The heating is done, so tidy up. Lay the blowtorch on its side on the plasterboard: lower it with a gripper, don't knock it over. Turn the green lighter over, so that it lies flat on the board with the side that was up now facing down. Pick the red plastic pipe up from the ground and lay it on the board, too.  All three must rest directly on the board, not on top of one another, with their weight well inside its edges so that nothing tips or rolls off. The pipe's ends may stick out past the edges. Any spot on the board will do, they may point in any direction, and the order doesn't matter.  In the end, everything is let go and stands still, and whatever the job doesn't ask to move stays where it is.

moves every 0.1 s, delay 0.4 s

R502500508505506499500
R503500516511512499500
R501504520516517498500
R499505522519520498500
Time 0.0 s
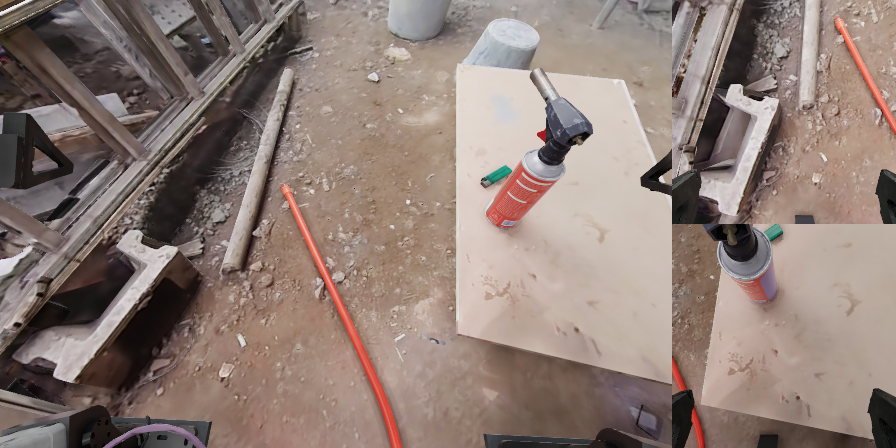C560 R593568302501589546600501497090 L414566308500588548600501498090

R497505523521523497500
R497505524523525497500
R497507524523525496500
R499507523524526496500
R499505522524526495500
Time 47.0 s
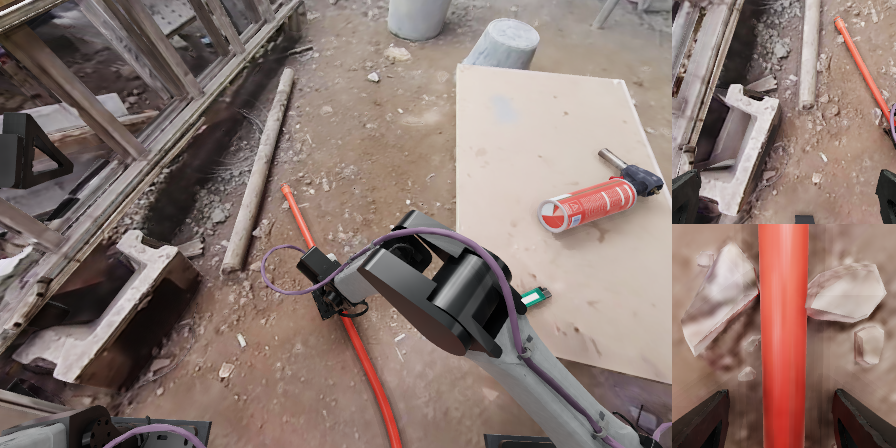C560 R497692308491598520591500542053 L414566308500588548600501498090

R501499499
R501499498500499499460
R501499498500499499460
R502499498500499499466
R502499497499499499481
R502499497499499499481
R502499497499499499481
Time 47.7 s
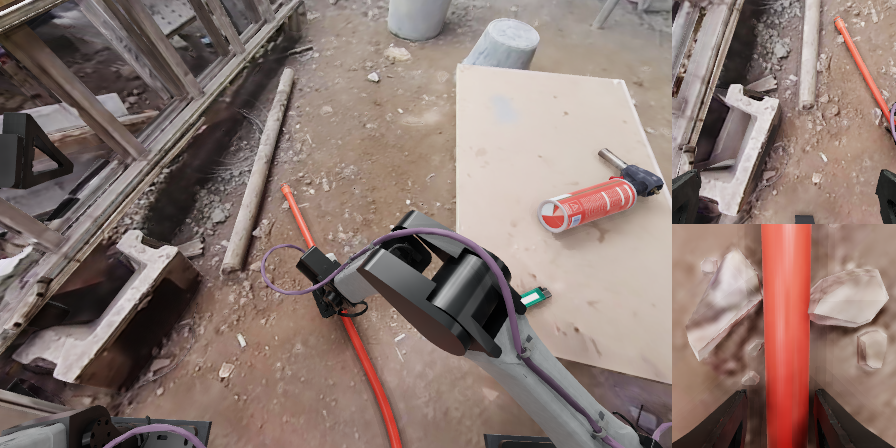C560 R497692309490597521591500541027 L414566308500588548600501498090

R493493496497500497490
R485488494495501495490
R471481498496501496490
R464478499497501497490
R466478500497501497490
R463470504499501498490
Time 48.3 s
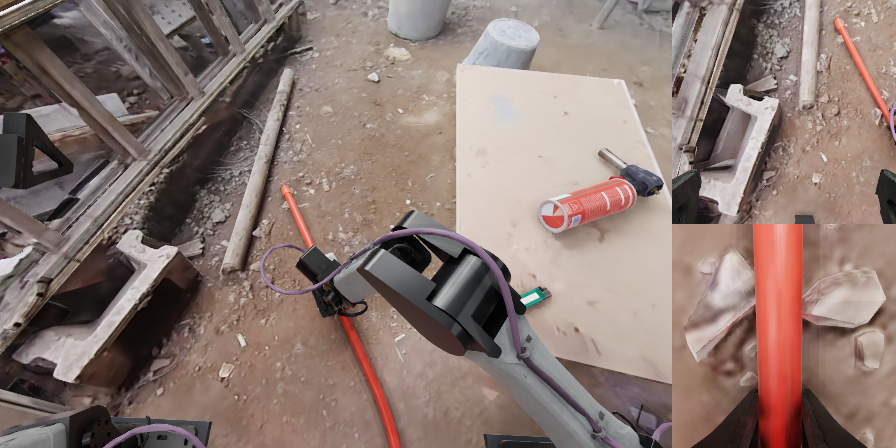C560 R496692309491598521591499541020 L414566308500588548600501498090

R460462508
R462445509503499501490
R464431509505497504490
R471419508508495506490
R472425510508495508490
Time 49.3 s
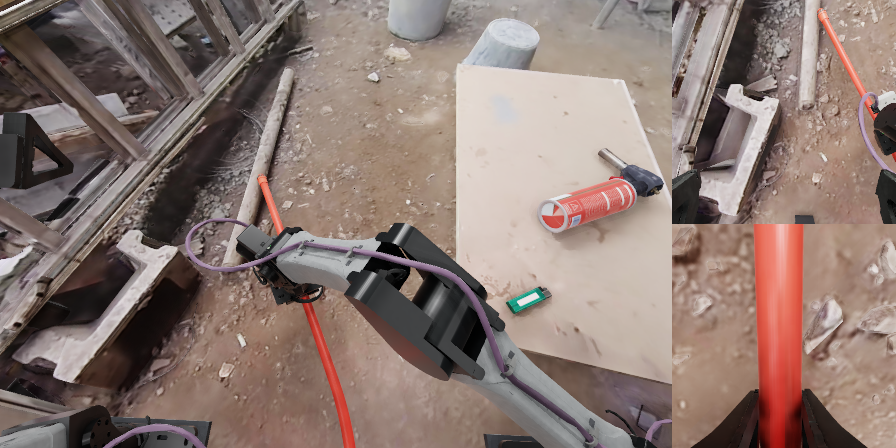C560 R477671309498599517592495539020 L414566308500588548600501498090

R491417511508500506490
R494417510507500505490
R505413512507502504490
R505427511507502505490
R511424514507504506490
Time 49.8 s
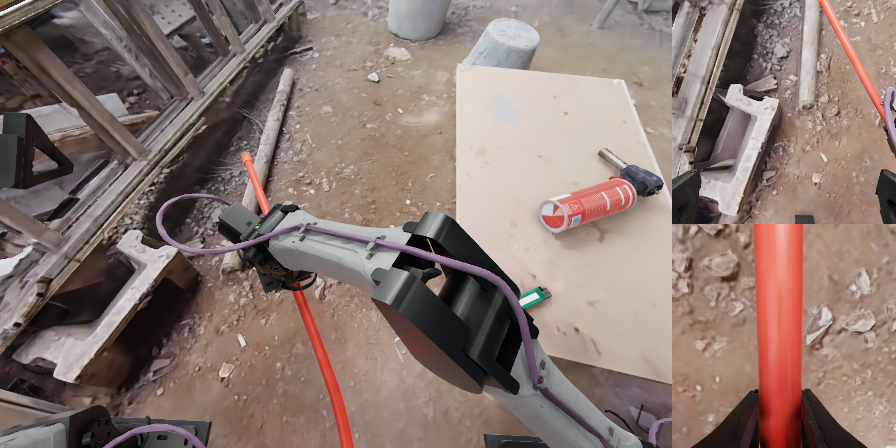C560 R474653311494598520591497541020 L414566308500588548600501498090

R524430521507507506490
R539433528507510505490
R547443530506511505490
R548455528506511504490
R542467522505510504490
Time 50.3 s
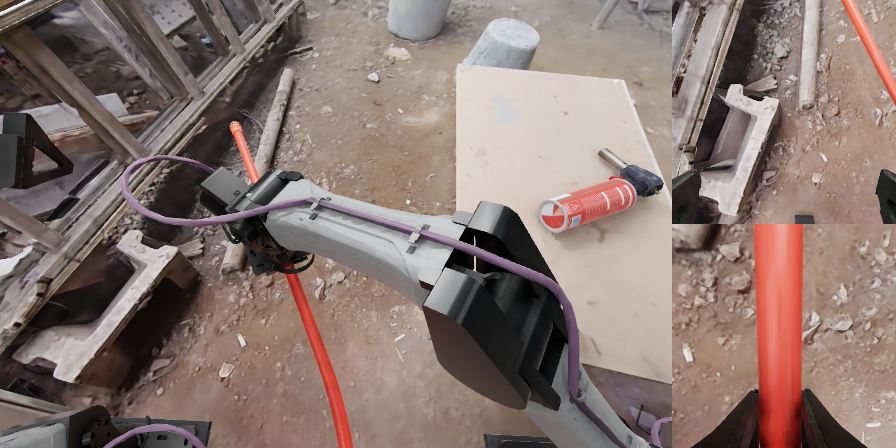C560 R475634312492597523592498540020 L414566308500588548600501498090

R538475520505509503490
R536476521505509504490
R535473522506509505490
R536471524507509505490
R538471525507509505490
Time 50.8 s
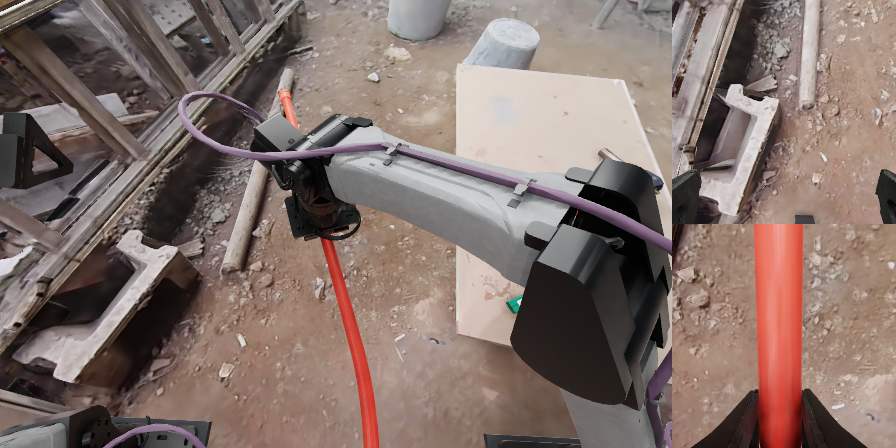C560 R494623321496597525597497526020 L414566308500588548600501498090

R537472524507508505490
R538475523506508504490
R538475522506508504490
R537475522506508504490
R538475521506507504490
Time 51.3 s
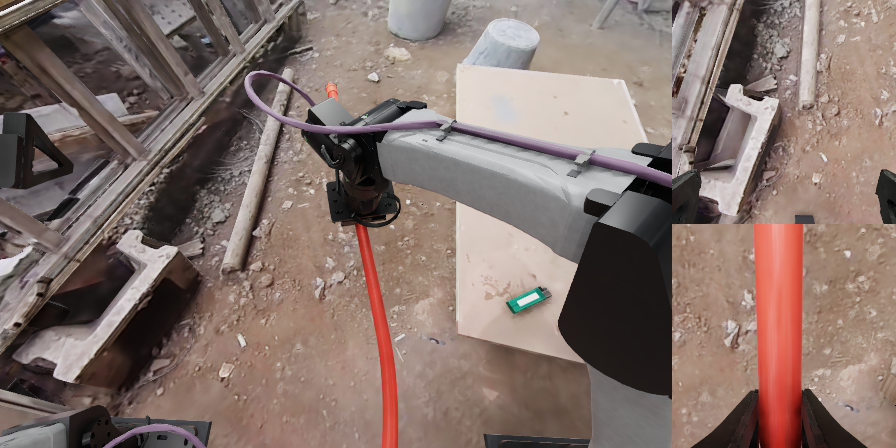C560 R510623327500597524599496513020 L414566308500588548600501498090

R538475521506507504490
R537476520506507504490
R537476520506507504490
R537477520506507504490
R537477520505507504490
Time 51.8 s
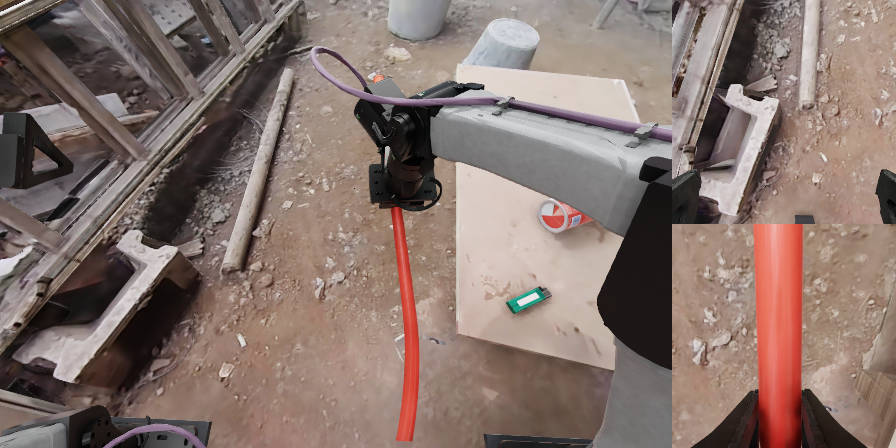C560 R527623333504597523600496500020 L414566308500588548600501498090

R538476520505508504490
R538476520505508504490
R537476521505507503490
R537477522505507503490
R538480522505507502490
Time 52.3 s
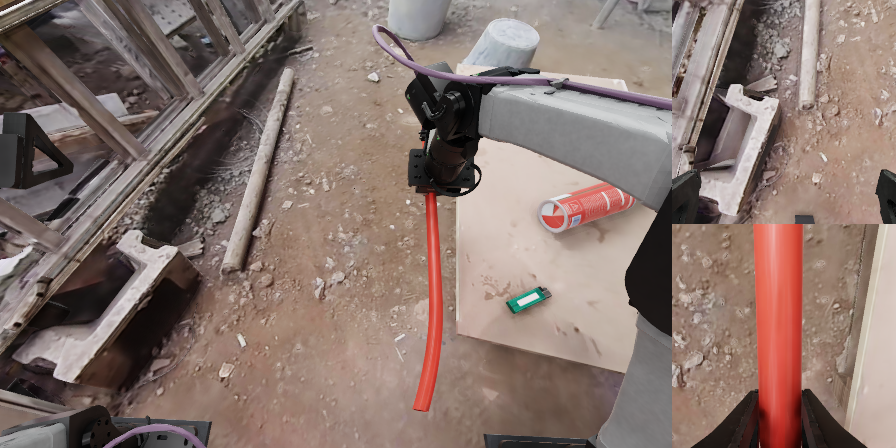C560 R543622339507597521599496489020 L414566308500588548600501498090

R538486520503507502490
R539490519502507501490
R539491519501508502490
R538490519502508502490
R538490521503508502490
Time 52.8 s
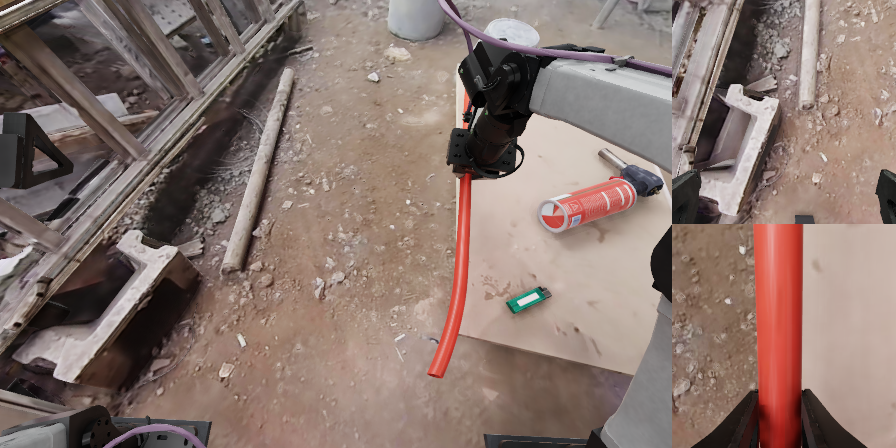C560 R561619346508597522597498475020 L414566308500588548600501498090

R538492521504507501490
R538494523504507501490
R525493517504504501490
R519504515504503501490
R515514512504502501490
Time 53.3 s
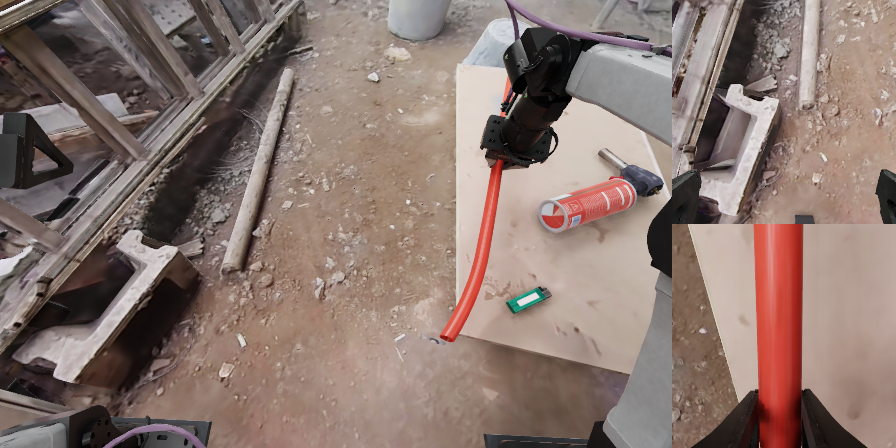C560 R578620353510597520593498462020 L414566308500588548600501498090

R515521515505502501490
R511517513504502501490
R509516510504501501490
R505512508504500501490
R502511507505500501490
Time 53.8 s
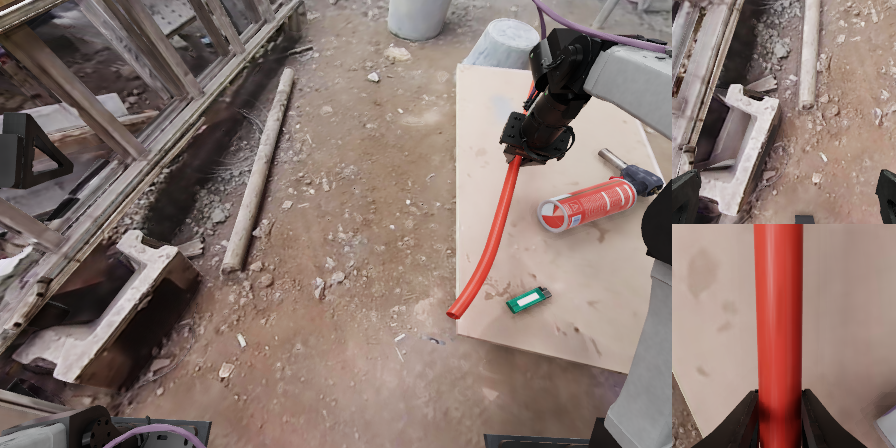C560 R588624358512597520590498456020 L414566308500588548600501498090

R501510508504500501490
R501508507504500501490
R501508505
R501508503
R501508502
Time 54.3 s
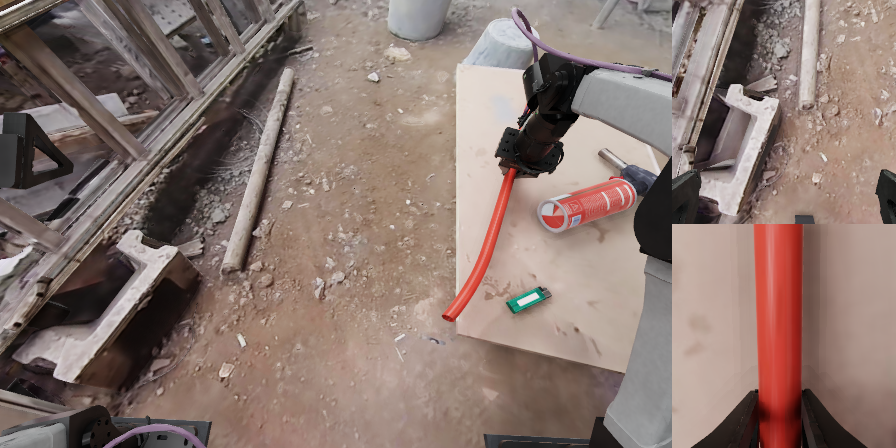C560 R590633358512597519589498454020 L414566308500588548600501498090

R501508501
R500509500
R501508500
R500506499
R500504499
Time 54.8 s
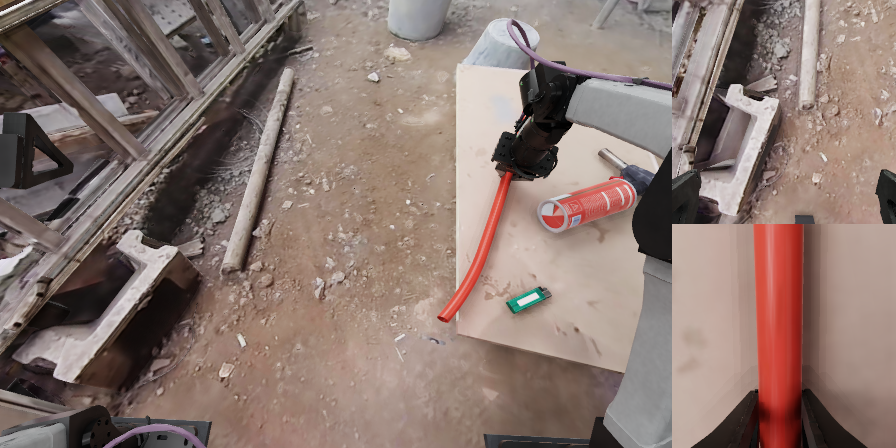C560 R590636359512597522589499454020 L414566308500588548600501498090

R500503498
R500503498
R500503498
R500503498
R501503498
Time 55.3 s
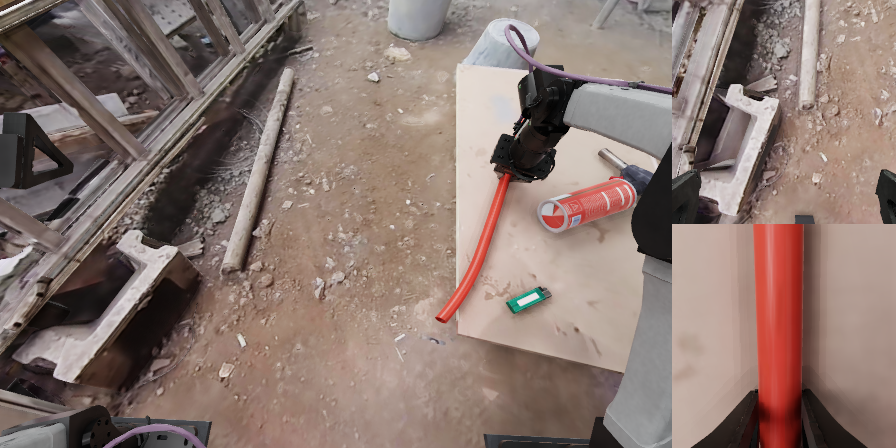C560 R590638360513597523589499454020 L414566308500588548600501498090

R500501499499500500526
R500500500500500500526
R500499500500500500521
R499498501
R499484497499500500505
R498471493498500500505
R497457494499500500508
R497443498501500500505
R497432503505500499507
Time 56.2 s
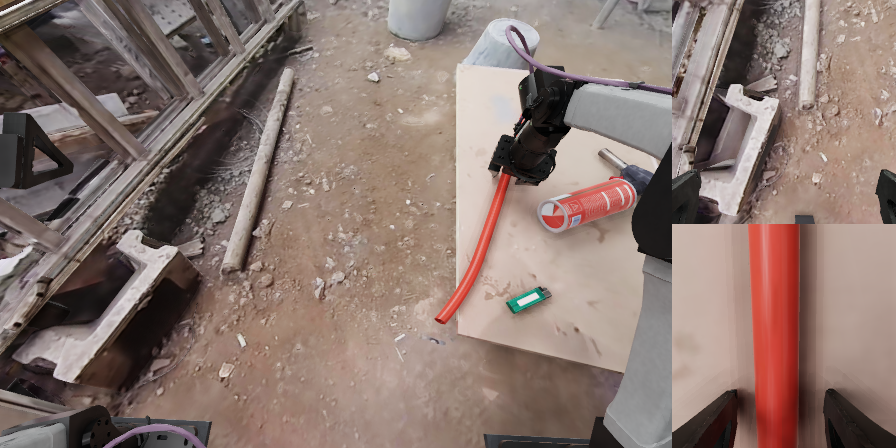C560 R590638359512597522589499454045 L414566308500588548600501498090

R496425506507500499505
R496438504507500499500
R496454501506500499500
R496469498504500499500
R497475499503500499500
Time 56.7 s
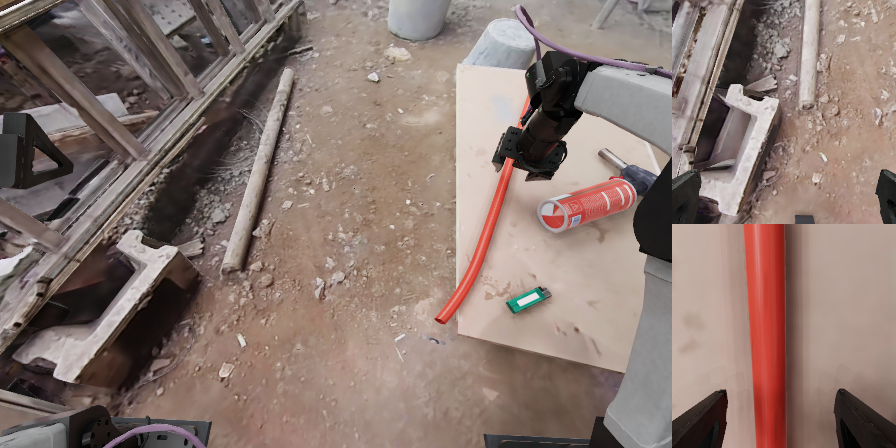C560 R591630358512598518589498454056 L414566308500588548600501498090

R497475501504500499500
R497475503505500499500
R498475505506500499500
R499478506506500499500
R501486504504500499500
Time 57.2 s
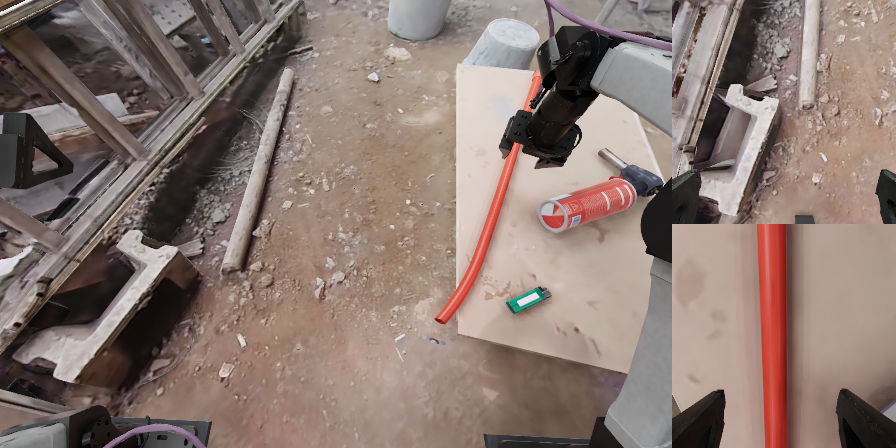C560 R590622358512598519589498454057 L414566308500588548600501498090

R502497502
R502504500
R501505500
R501505500
R501505500
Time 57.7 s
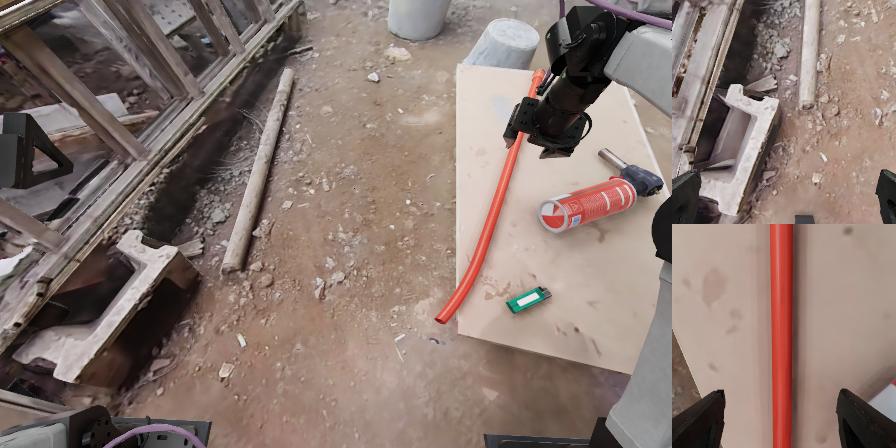C560 R589615358512597523589500454057 L414566308500588548600501498090

R501505500
R500505500
R500505500
R500505500
R500505500
R500505500
R500505500
R500505500
R500505499
R500504499
R500503499
R500502499
hold
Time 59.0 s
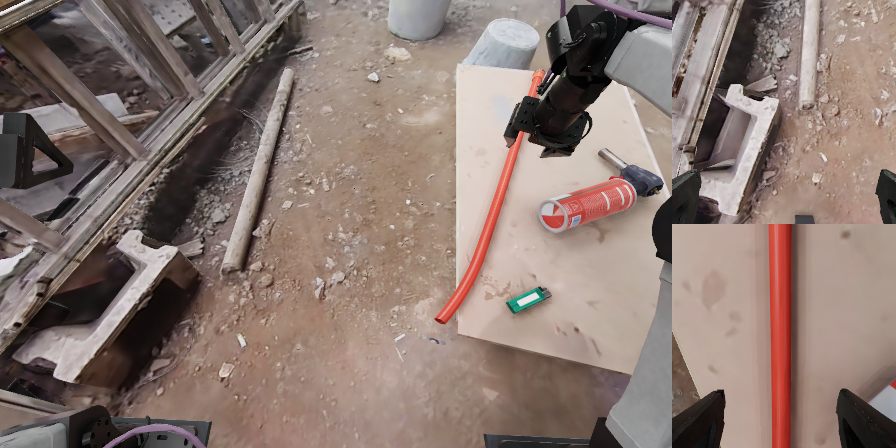C560 R590615358513596524589500454057 L414566308500588548600501498090

hold
hold
hold
hold
hold
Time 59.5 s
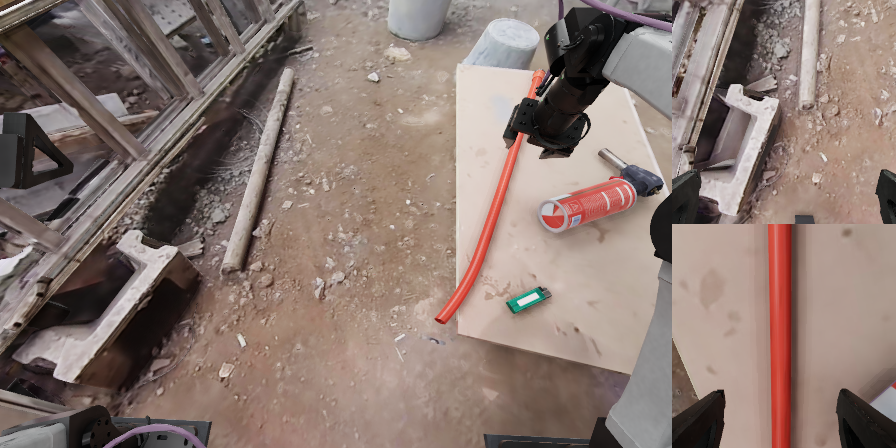C560 R590616358513596523589499454057 L414566308500588548600501498090

hold
hold
hold
hold
hold
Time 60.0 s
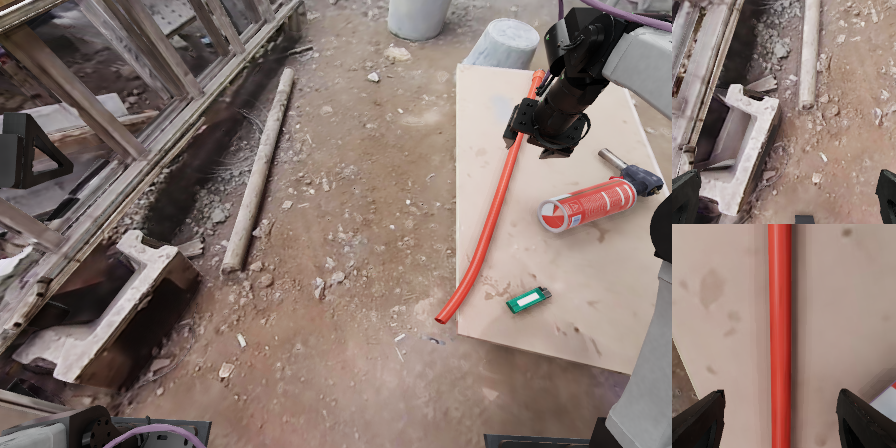C560 R590616358513596523589499454057 L414566308500588548600501498090

hold
hold
hold
hold
hold
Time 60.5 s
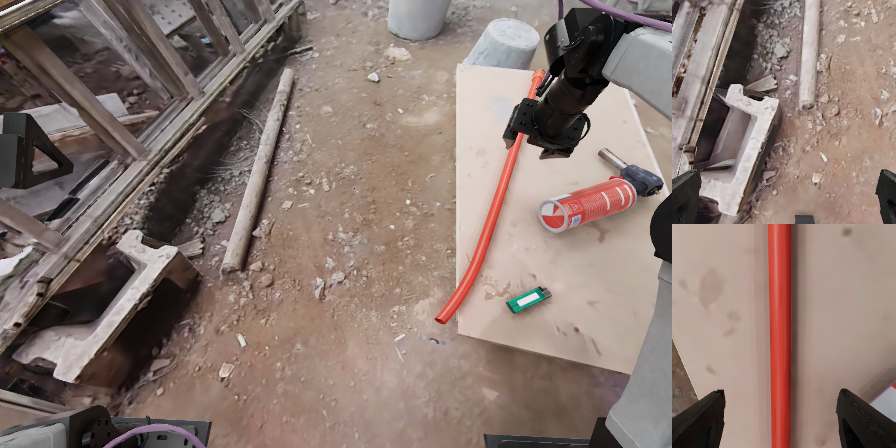C560 R590616358513596523589499454057 L414566308500588548600501498090

done
